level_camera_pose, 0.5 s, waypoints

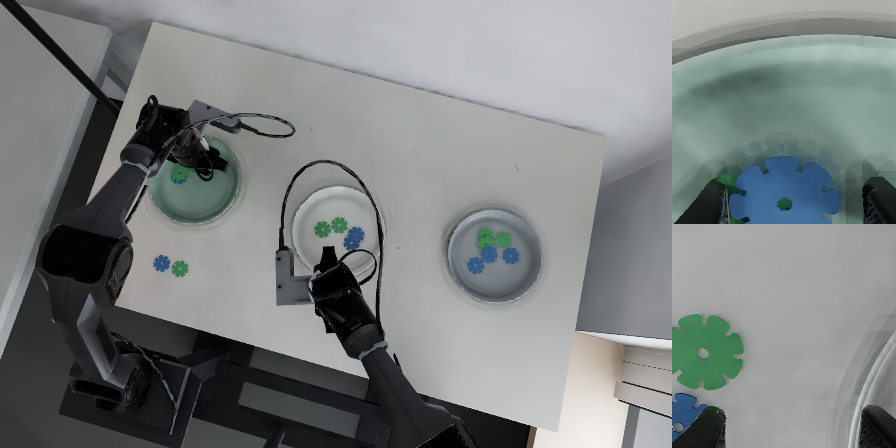R -19 929 29, -2 100 0, -4 0 100, 43. L -282 968 280, -4 100 -1, 92 3 -39, 43. Camera 986, -1 99 16, 100 1 0
R495732257498600500496500600043 L429742320496600499592503461043

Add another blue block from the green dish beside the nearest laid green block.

R502730276499600502506498600043 L429743320495600501592505461025
